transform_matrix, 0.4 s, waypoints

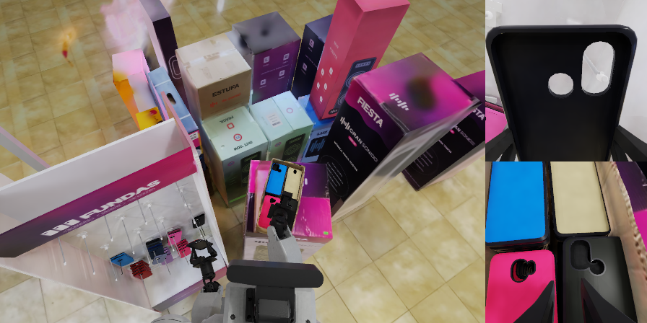R 523 -96 146, 69 -18 -70, -27 -96 -3, 22. L 370 280 -41, 92 40 -5, 39 -87 29, 73. Camera 71 54 1348, 49 3 -87, 6 -100 0
right matrix: 0.671 -0.274 0.689 0.523 -0.211 -0.961 -0.177 -0.096 0.711 -0.027 -0.702 0.146; gripper: 0.022
left matrix: -0.073 0.392 0.917 0.370 0.284 -0.873 0.396 0.280 0.956 0.289 -0.047 -0.041; gripper: 0.073

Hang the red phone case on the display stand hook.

right matrix: 0.670 -0.274 0.689 0.523 -0.211 -0.961 -0.177 -0.096 0.711 -0.027 -0.702 0.146; gripper: 0.021
left matrix: -0.075 0.409 0.910 0.387 0.278 -0.867 0.413 0.271 0.958 0.284 -0.049 -0.052; gripper: 0.068
